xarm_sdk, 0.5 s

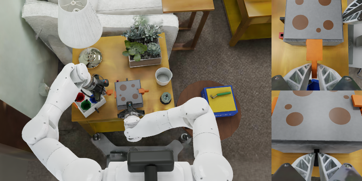R 393 57 40, 58 5 -82, 9 -100 0, 9. L 472 196 119, 2 -34 -94, -100 -9 1, 8. Camera -11 26 1423, 35 0 -94, -4 -100 -1
right.set_servo_cartesian([392.7, 56.7, 40.4, 180.0, -35.2, 4.9])
right.set_gripper_position(70)
left.set_servo_cartesian([472.5, 196.0, 119.0, 179.2, -20.1, -84.7])
left.set_gripper_position(60)

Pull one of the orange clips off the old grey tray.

right.set_gripper_position(0)
left.set_servo_cartesian([436.5, 194.0, 123.0, 179.8, -20.2, -84.9])
left.set_gripper_position(0)
